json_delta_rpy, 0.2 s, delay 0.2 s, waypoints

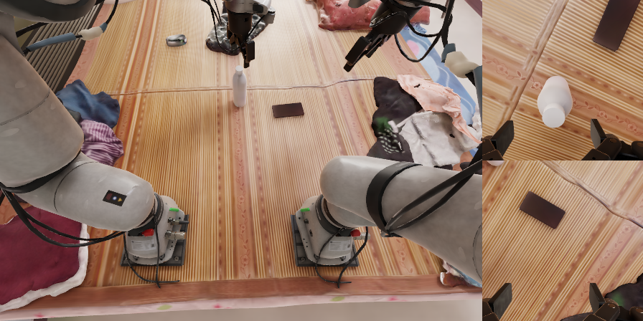R 400 -350 328, 11 2 -99, 59 -80 5, 89. L 540 -1 231, -1 0 -100, -87 -50 1, 89. Camera -96 -6 712, 41 0 -91, 0 -100 0

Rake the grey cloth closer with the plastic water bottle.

{"right": {"position": {"x": 0.2, "y": 0.0, "z": 0.1}, "rotation": {"roll": 0.1, "pitch": -0.4, "yaw": 0.4}}, "left": {"position": {"x": -1.1, "y": 4.1, "z": -30.2}, "rotation": {"roll": -0.2, "pitch": -0.4, "yaw": 0.4}}}
